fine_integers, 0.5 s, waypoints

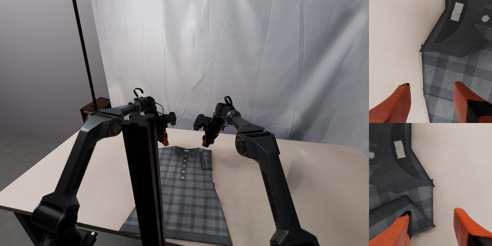R 538 -59 71, 31 29 -91, 95 -20 26, 44. L 524 142 60, 19 -29 -94, -93 -34 -9, 46. Camera -272 -95 620, 86 15 -49, 17 -98 0
53812,-5933,7061,-23166,-19712,-6763,4384,52439,14152,6048,24254,-17194,5005,4573

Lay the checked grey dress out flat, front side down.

54032,-5522,7160,-23174,-19830,-6962,4492,52446,14155,6057,24254,-17201,5019,4636
